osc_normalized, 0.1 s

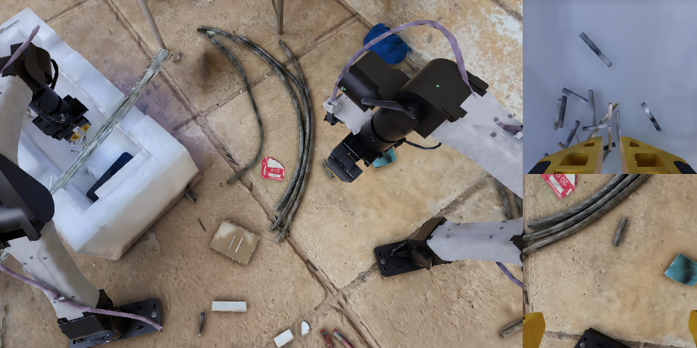R 210 -223 211, 14 9 -99, 53 -85 0, 94. L 458 382 94, 5 7 -100, 60 -80 -2, 10. Camera -3 -1 796, 33 -4 -94, -21 -98 -3

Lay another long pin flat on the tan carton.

[0.000, 0.000, 0.000, 0.000, 0.000, 0.000, -0.99, -0.001, 0.000, 0.002, 0.000, 0.000, 0.000, 0.82]
